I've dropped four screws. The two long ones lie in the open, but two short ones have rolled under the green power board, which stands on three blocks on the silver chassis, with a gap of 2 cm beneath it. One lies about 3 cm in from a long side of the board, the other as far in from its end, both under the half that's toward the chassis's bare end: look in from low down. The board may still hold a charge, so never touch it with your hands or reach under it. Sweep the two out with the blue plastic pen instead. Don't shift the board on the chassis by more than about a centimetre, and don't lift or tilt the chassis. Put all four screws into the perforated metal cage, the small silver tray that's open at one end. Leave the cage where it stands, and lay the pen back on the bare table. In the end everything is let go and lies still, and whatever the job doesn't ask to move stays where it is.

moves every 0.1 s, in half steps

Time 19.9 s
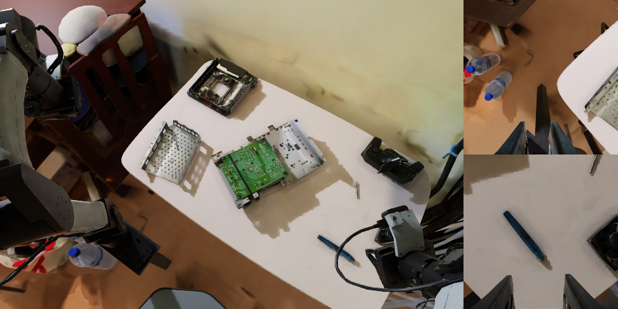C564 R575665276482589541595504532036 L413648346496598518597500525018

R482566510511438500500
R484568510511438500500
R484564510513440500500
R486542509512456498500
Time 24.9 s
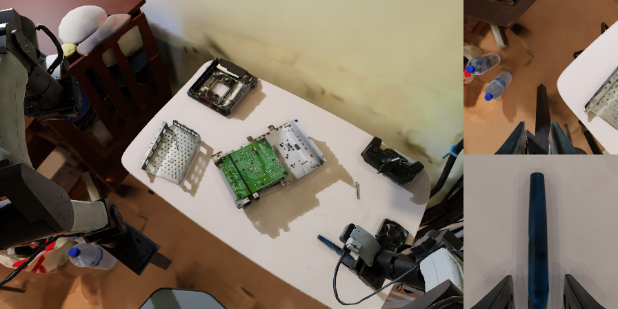C564 R571697277458586528557501582024 L413648346496598518597500525018

R502500499498500501464
R503500501500500500488
R503500501500500500488
R503500501500500500488
R494474502504502505490
R484448503508504510490
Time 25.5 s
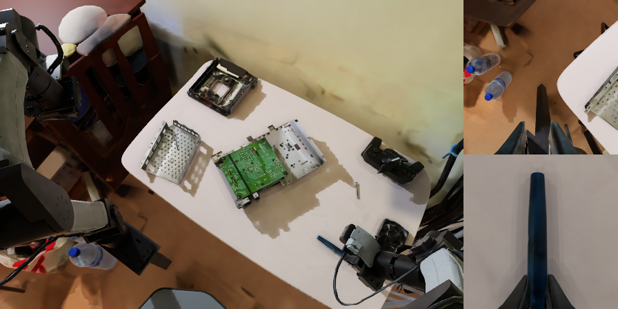C564 R570696276455586526557505582012 L413648346496598518597500525018

R468448511519508519490
R462454524534512520490
R447466525540516528490
R435474521540516535490
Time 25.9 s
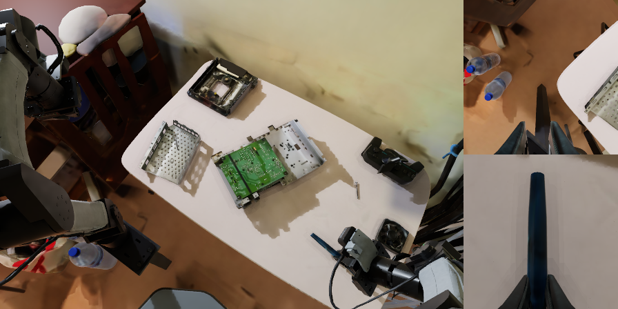C564 R563693276447576538562504578012 L413648346496598518597500525018

R434472523542516536490
R436468524542516534490
R457468522534512524490
R462468520531512523490
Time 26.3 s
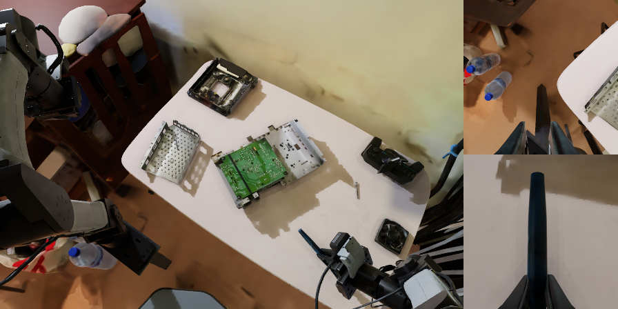C564 R554692278439560552567504574012 L413648346496598518597500525018

R468470518530512519490
R465474514528512520490
R470474512523510517490
R477474512520508516490
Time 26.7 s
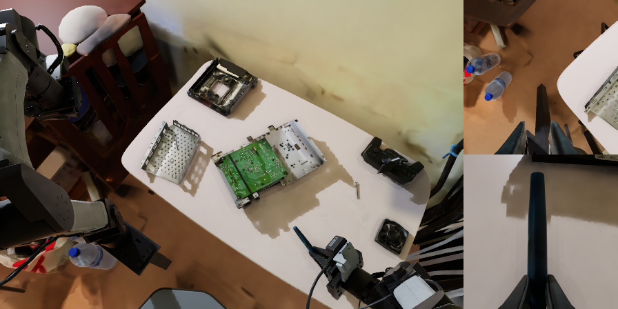C564 R549691279437549560570502571012 L413648346496598518597500525018

R479476512518508515490
R479478512517508513490
R478480510516508516490
R475480509514508516490
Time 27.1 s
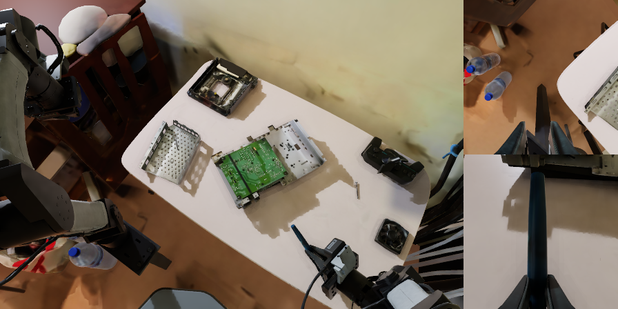C564 R547690280438542566573500569012 L413648346496598518597500525018

R482480508511506513490
R487482507507504513490
R492482507505502509490
R494486506506502504490
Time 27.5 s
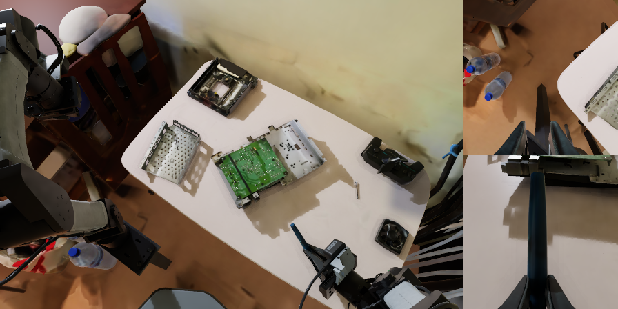C564 R546689280438538568574501567012 L413648346496598518597500525018

R493488505504502505490
R493488505504500505490
R495488504
R497492503
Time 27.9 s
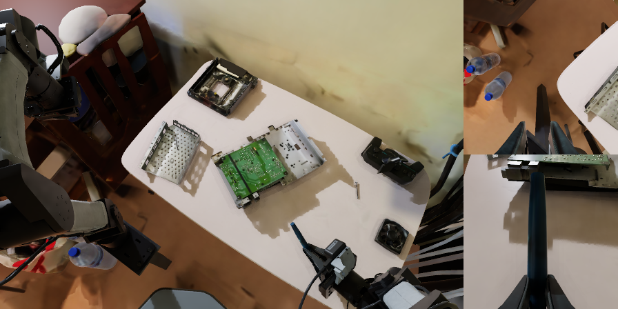C564 R546689280437536569574501567012 L413648346496598518597500525018

R499494503
R498496501
hold
hold
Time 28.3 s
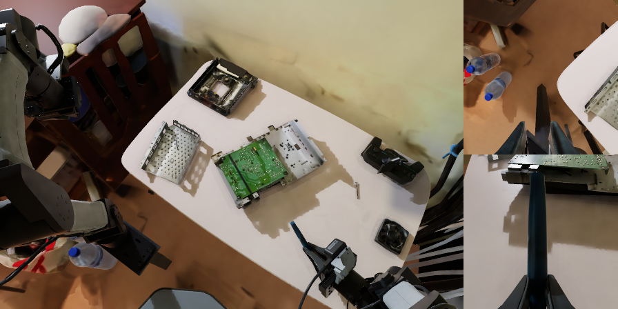C564 R545688281437536569574501567012 L413648346496598518597500525018

hold
hold
R496500508490498495490
R495498517480496490490
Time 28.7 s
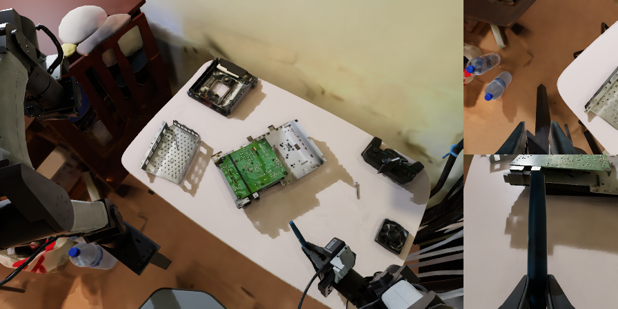C564 R544687282436537568573500568012 L413648346496598518597500525018

R494498525466494487490
R497504529455496486490
R504506535451498481490
R511506537450500477490
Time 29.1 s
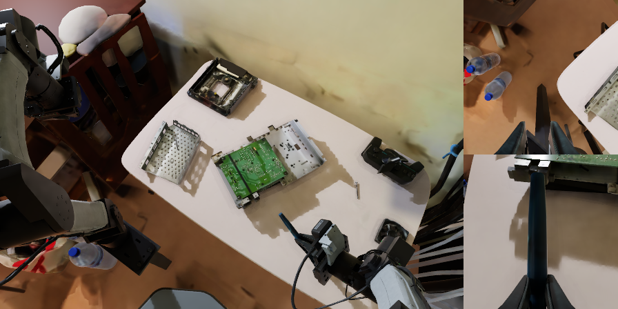C564 R540686286435552555568508573012 L413648346496598518597500525018

R513506536449502475490
R513506536449502475490
R513506538450502473490
R516506539452500472490
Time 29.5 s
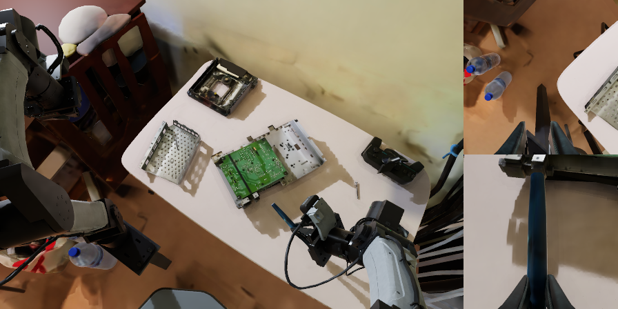C564 R539684291438568539565517574012 L413648346496598518597500525018

R515514537455502473490
R514518533462502475490
R516516526472504480490
R514518523482504485490
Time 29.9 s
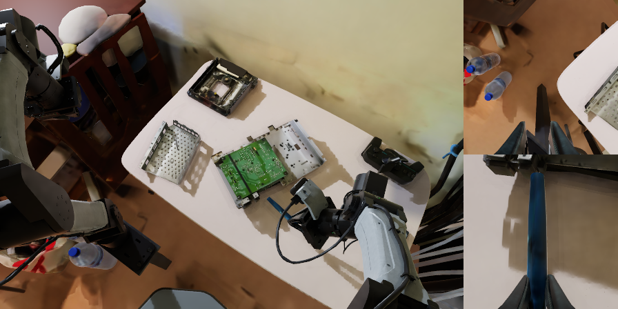C564 R537684295443579523565526572012 L413648346496598518597500525018

R514518521490504489490
R509518520493504492490
R508518523495504491490
R507516525497504492490
